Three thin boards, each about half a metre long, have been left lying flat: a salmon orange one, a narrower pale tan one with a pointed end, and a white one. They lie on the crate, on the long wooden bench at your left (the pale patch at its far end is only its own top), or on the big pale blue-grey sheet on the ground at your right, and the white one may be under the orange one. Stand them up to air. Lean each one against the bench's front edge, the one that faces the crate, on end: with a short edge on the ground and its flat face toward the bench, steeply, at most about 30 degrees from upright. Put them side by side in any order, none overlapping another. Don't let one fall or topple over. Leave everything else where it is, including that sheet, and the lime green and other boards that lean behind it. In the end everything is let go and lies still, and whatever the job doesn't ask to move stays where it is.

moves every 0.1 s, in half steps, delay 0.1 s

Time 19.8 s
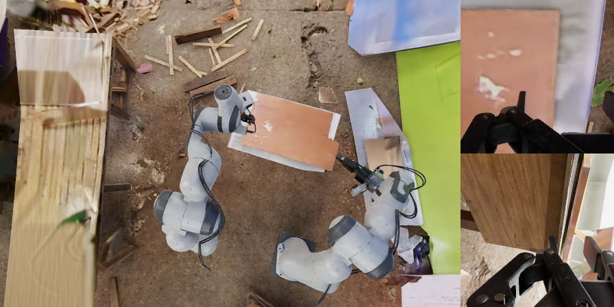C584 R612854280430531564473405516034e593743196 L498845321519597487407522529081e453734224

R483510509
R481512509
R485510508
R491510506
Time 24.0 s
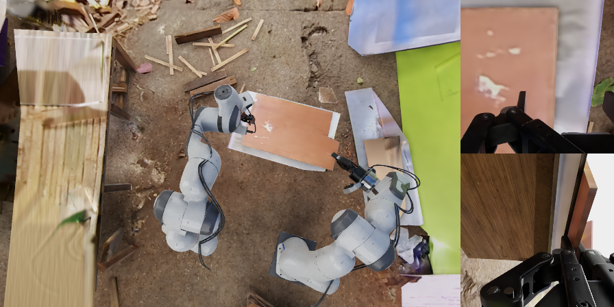C584 R608855282427516566488401511006e597748201 L498845321519597487407522529081e453734224

R540488484
R540492482
R539494480
R537498480
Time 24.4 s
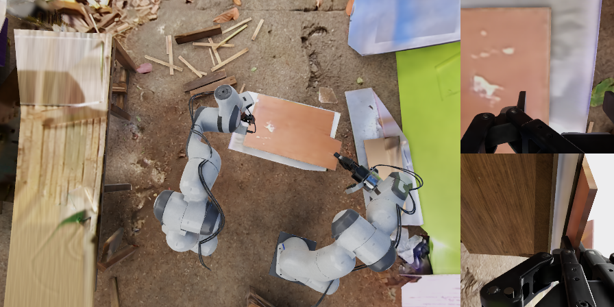C584 R610855282427517567488401511006e598748200 L498845321519597487407522529081e453734224

R535498480
R529498481
R525498482
R523498482
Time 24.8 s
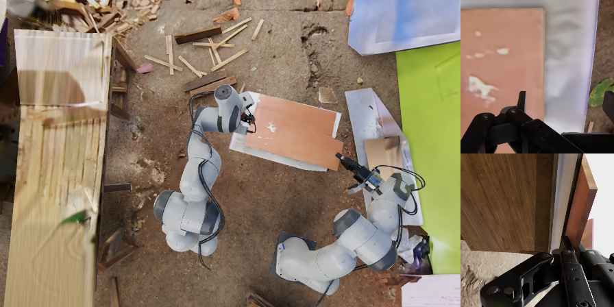C584 R612855282427516567488401511006e599748200 L498845321519597487407522529081e453734224

R523498482
R523498482
R523498482
R523498480
R523498480
R521498480
R521498480
R521498480
R521498480
R521498480
R515500490
R509502494
R506504499
R502504502
R502504502500500498521
R502504502500500498521
R502504502500500498520
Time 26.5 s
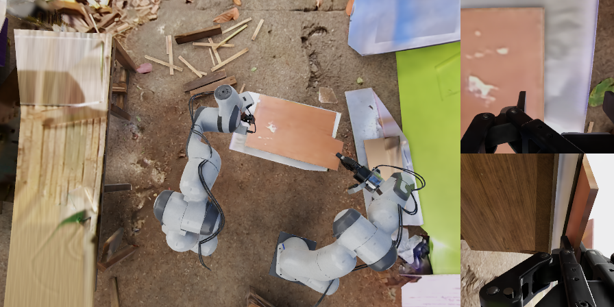C584 R613855282428517567488401511012e599749201 L498845321519597487407522529081e453734224

R496498501500500500511
R494496499
R494494499
R494494499
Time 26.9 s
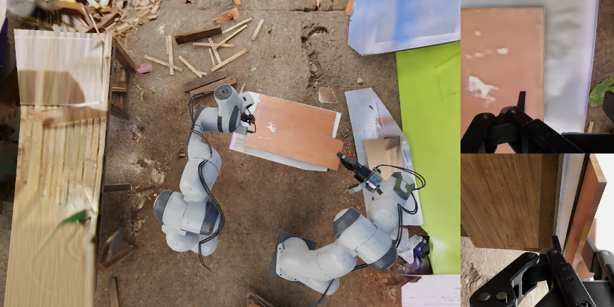C584 R614856282428518567487402512028e599749201 L498845321519597487407522529081e453734224

R494494499
R494494499
R494494499
R494494499
R496494499
R492496499500498502500
R488498500500496502500
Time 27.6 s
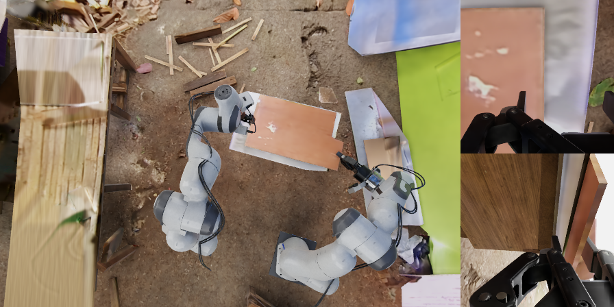C584 R613856282428518567487402512028e599749201 L498845321519597487407522529081e453734224

R484498503
R482502503500494500500
R486502502
R490502500
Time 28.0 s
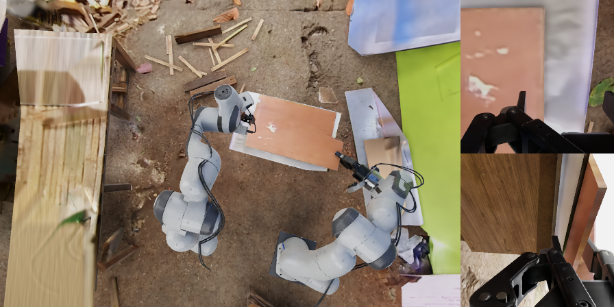C584 R611856283427517566487402511028e598749202 L498845321519597487407522529081e453734224

R496502499
hold
R499502496500498500472
R500502498500498500472
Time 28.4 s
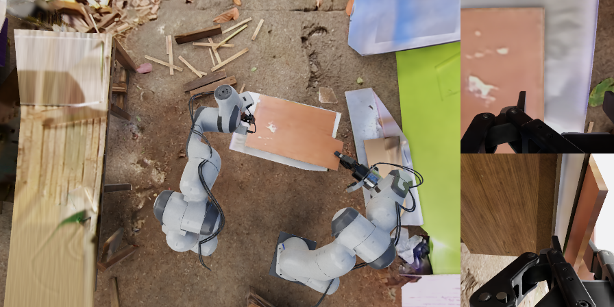C584 R610856283426517565487402511024e598749202 L498845321519597487407522529081e453734224

R500502498500498500476
R500502498500498500485
R499502496500498500493
R500508498498498498493
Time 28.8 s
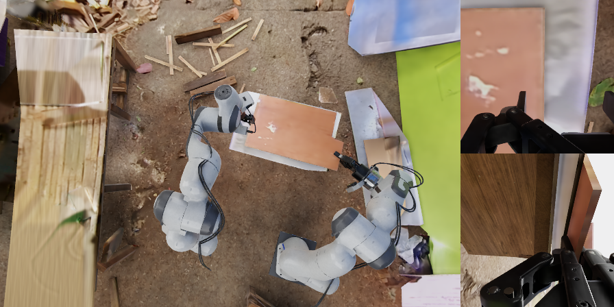C584 R610855283426516565488401511007e598749202 L498845321519597487407522529081e453734224

R500508498498498498493
R500508498
R500508498
R500508498
R500508498
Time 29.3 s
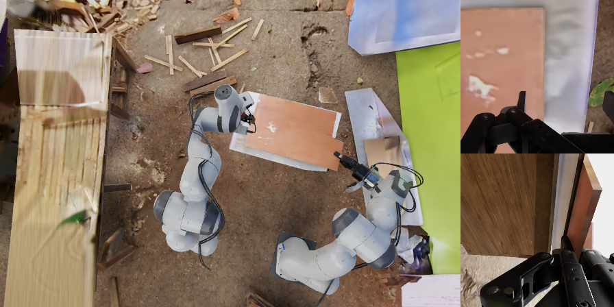C584 R610855283426516565488401511006e598749202 L498845321519597487407522529081e453734224

R500508498
R500508498
R499508496
R499508496
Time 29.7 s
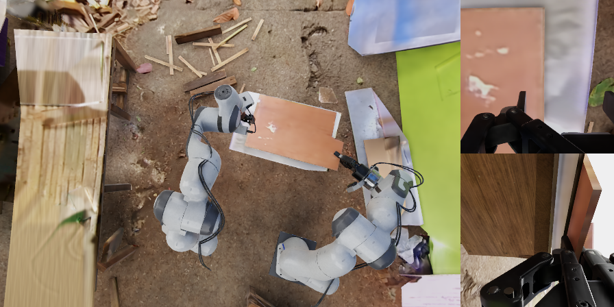C584 R610855283426516565488401511006e598749202 L498845321519597487407522529080e453734224

R499508496
R499508496
R499508496
R499508496
R499506496
R499506496
R499506496
R499506496
R499506496
R496476501499500494493 L481462481503516495465
R493446505496500490493 L463424459509530491465
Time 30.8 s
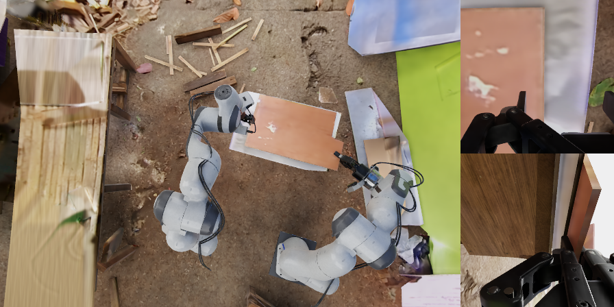C584 R610855283425517564487401511007e598749201 L498844321520597487407522529079e452733222

R485412510496500485493 L444390442514542486469
R480382515495500483493 L432370430518546483479
R470352517497500478493 L427364423518550483489
R460332518496502476492 L426368419518550485500
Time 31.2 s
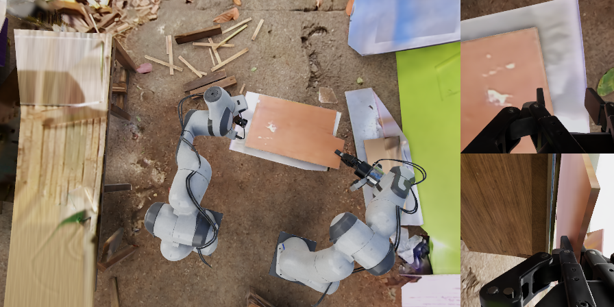C584 R610849285426526562479403515008e594744196 L492830315524596488416527547046e446729212

R463362510499504484492 L446412440515536490500
R455356507499504484492 L446418444515536492500
R448352506499506484492 L445416444515542492500
R439336512499504480492 L436402439517548489500
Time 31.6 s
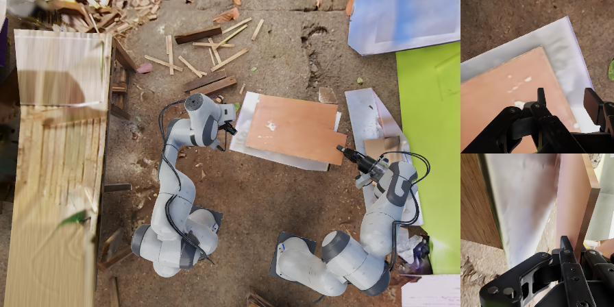C584 R607832288429539559465408518008e584734184 L484812305530595490430529565045e437727197

R447364508500506488492 L447426458513534492500
R441358509500506486492 L442418455513534492500
R435356510500506486492 L440410451515540492500
R427344514497504480493 L435396446517546489500
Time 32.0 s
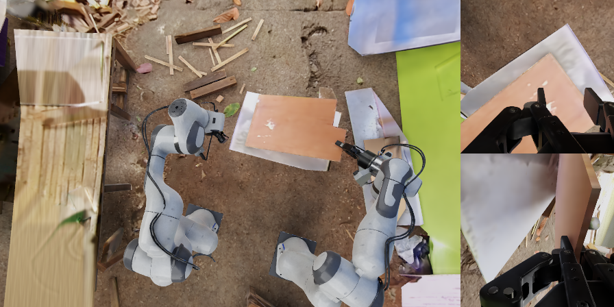C584 R601816292435551556452415521007e577729171 L477799297535593490446529579045e432727186

R441372509500504488493 L448418464513534494500
R435368512500504488493 L446412464513534494500
R433366513498504486493 L443406460515540492500
R422356520497504482493 L436390455517546489500
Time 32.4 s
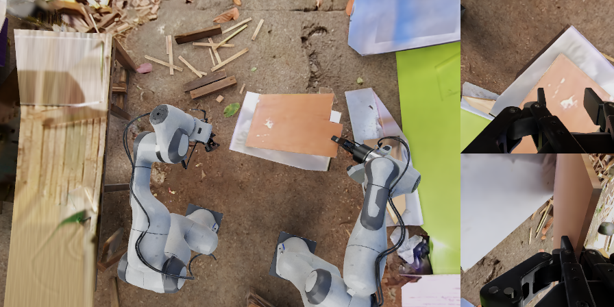C584 R592801294442561554440423523007e571727160 L470785289539591489465526590045e426729178

R411346524497504478493 L429378450518548489500
R432380517498504488493 L447412470513534494500
R428382518498504490493 L447412470513536494500
R422382520496504490493 L446408468513540494500
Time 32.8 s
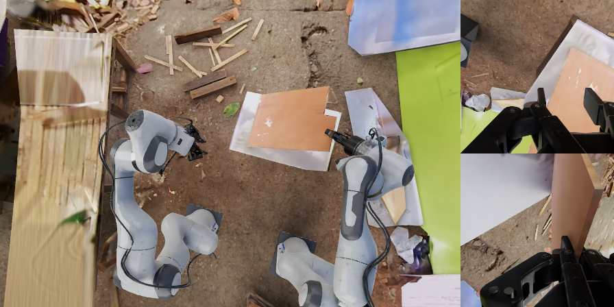C584 R582785298453572551428436525006e567727155 L462768280544589488486520597045e422732172

R422374517497502492493 L461450474512536496500
R425368512498500498493 L475496482510526498500
R436374502497500505493 L490534487506518499500
R442400477496490511493 L497540496502512502500
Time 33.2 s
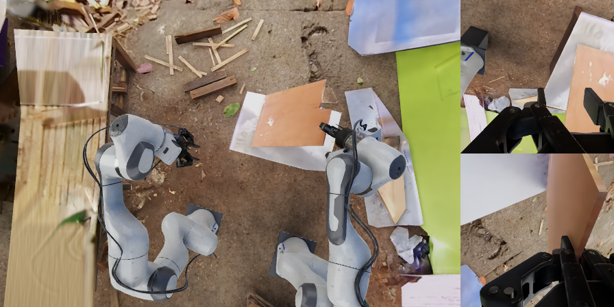C584 R573772303463578550420446525006e565727154 L457761274546588486503514599045e419733170

R439422461496480513493 L497530505500508502500
R424438445496470515493 L496518513
R413446435498462514493 L495512517
R401450427498454514493 L493508519
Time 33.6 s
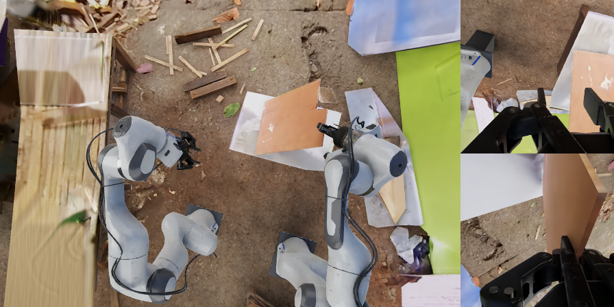C584 R569766300462581545416449519006e565727154 L458764272546587483507515599045e418734169

R392452420500448514493 L493508519
R388456419500444514493 L495506519
R381464416500442514493 L496504515
R375474415498440512493 L497502509
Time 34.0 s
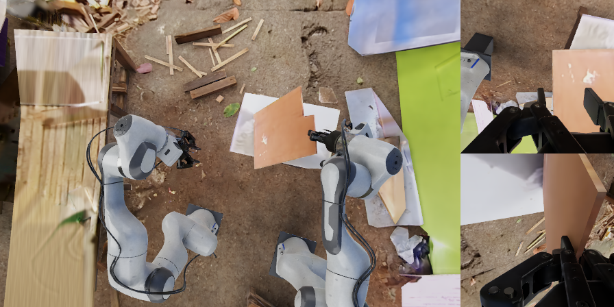C584 R558764292455583535412453497006e565727153 L457765273545588484508514599045e417734170

R368484410496438513493 L499500504
R362496407492436511493
R383500415488452514493
R500500500500500500493
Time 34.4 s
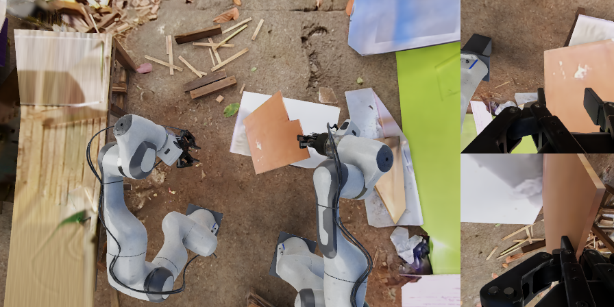C584 R550763289453583529412458478007e565727152 L457765274544588485507513599045e416734170

R500500500500500500493
R505500503
R486500490495500507494
R480498487495498509493
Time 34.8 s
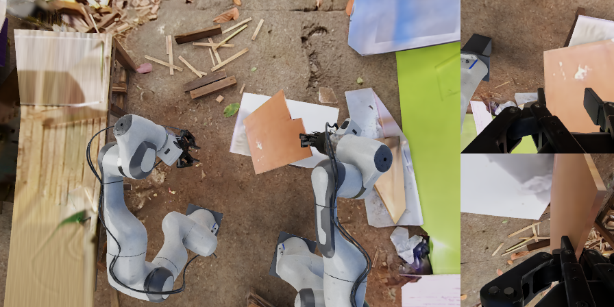C584 R552763290457585531410463477006e565727152 L457765274544588485507513599045e416734170

R480496487495498509493
R478496487495498509493
R478496487495498509493
R479460483495498509493
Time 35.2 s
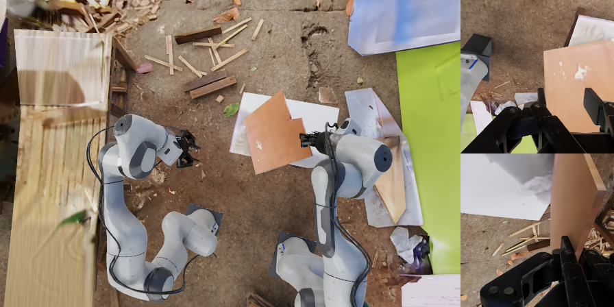C584 R552764291457585531410463477006e565727152 L457765274544588485507513599045e416734170

R478422479495498509493
R478388477495498509493
R483362480497500509493
R462360476501492506494
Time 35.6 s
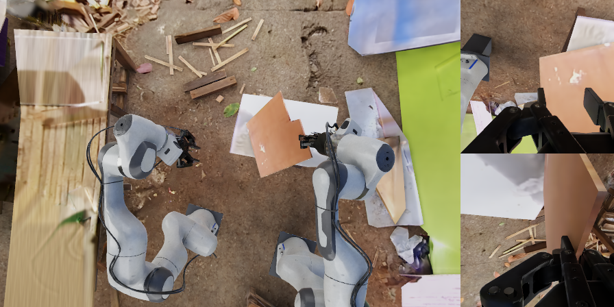C584 R551757288456585528410462477006e565727153 L457765274544588485507514599045e416734170

R439366471505484505494
R418404468505476505493
R402438467507470505493
R398462468507468505493
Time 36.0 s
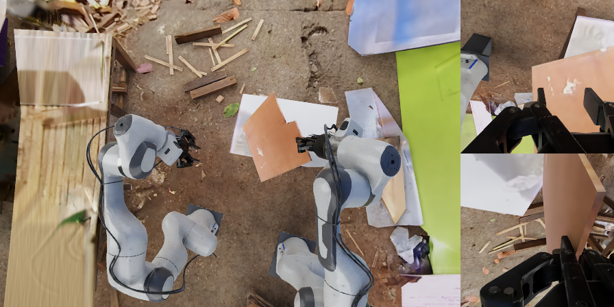C584 R544743283455586526412464469006e565727154 L457765274544588485507514599045e416734170

R397474466507464505493
R399478461509462505493
R405478462509464507493
R403486463509462507493
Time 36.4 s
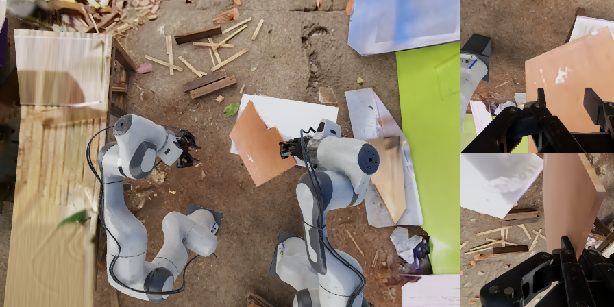C584 R530743280454586521417467455006e564727154 L457765274544588485507513599045e416734170

R403492463509460509493
R411494465509464509493
R410502470509462509493
R409508474509462509493
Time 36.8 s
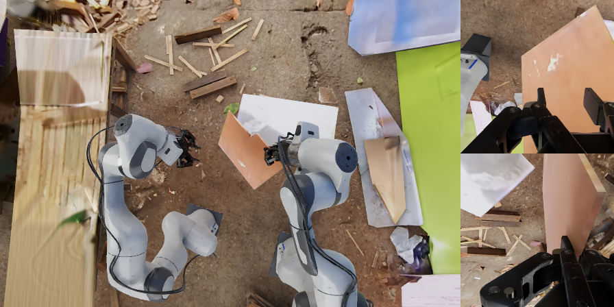C584 R516747275453587513427470438006e563727154 L457765274544588485507514599045e416734170

R420506478510466511493
R417512485510466511493
R417518489512462510493
R426514492510466511493
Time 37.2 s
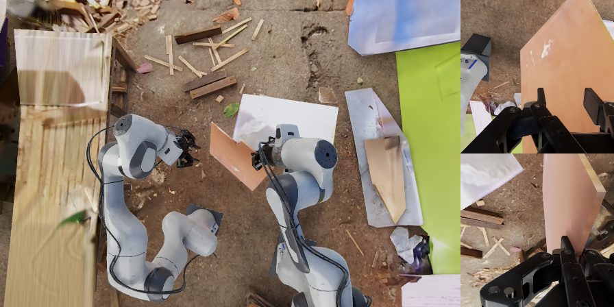C584 R505753272453588507439474425006e562727155 L457765274544588485507514599045e416734170

R422520492510466511493
R418522491510464511493
R426516492510468513493
R421518490510466511493
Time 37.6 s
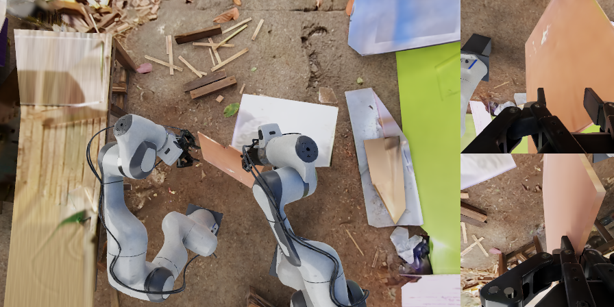C584 R496761271454589501453477415006e561727158 L457765274544588485507514599045e416734170

R420522491510464511493
R426516492510468511493
R424520492510466511493
R426518492509466509493
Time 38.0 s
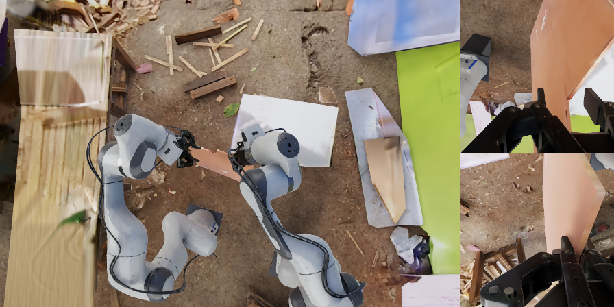C584 R487767270454589497466479408006e560727162 L457765274544588485507514599045e416734170

R430516493507468509493
R448502494506478509493
R455498497505480507493
R461492498507482507493
